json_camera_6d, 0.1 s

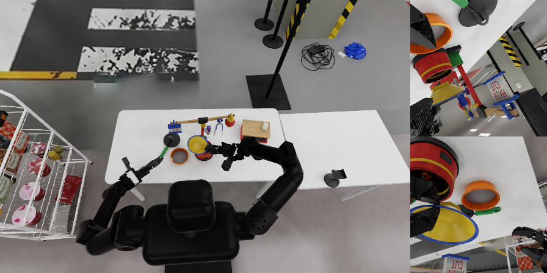R 11 83 1373, -80 1 61, -44 -69 -57, 3. L -272 132 1349, 71 -55 44, 45 -12 -88, 70. Camera 1395, 1 -49 -87
{"right": {"position": [0.011, 0.083, 1.373], "rotation": [-0.412, 0.725, -0.552, -0.444, -0.688, -0.574], "gripper": 0.003}, "left": {"position": [-0.272, 0.132, 1.349], "rotation": [-0.535, -0.829, -0.160, 0.453, -0.122, -0.883], "gripper": 0.070}}

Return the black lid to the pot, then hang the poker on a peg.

{"right": {"position": [0.040, 0.076, 1.394], "rotation": [-0.438, 0.762, -0.477, -0.560, -0.646, -0.519], "gripper": 0.000}, "left": {"position": [-0.277, 0.129, 1.364], "rotation": [-0.419, -0.878, -0.231, 0.576, -0.061, -0.815], "gripper": 0.071}}
